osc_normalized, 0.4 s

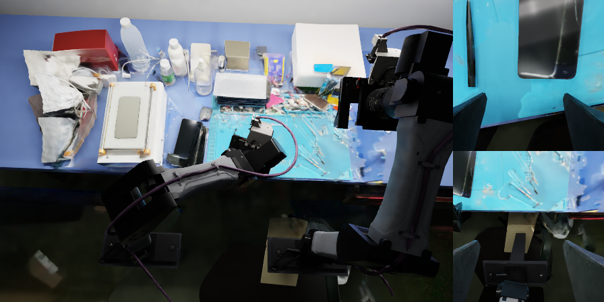R 273 -282 304, 46 2 -89, -1 -100 -2, 87. L 262 -57 41, 61 -9 -78, -24 -97 -7, 79. Camera -26 -1 872, 36 1 -93, 4 -100 0

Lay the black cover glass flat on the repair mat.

[0.000, 0.000, 0.000, 0.000, 0.000, 0.000, -1.00, -0.072, 0.010, 0.410, -0.005, -0.003, -0.004, -0.80]
